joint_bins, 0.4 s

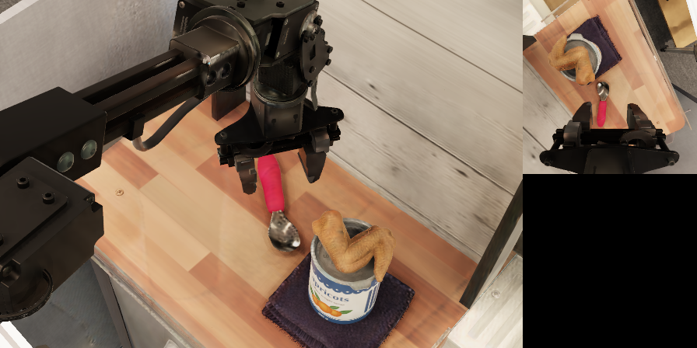R joints 15 10 12 0 68 -48, 315 85 149, -1 0 -100, -89 46 1, 41. Camera 56 -178 638, 40 44 -80, 74 -68 0

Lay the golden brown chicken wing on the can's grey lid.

128 128 128 128 128 128 206
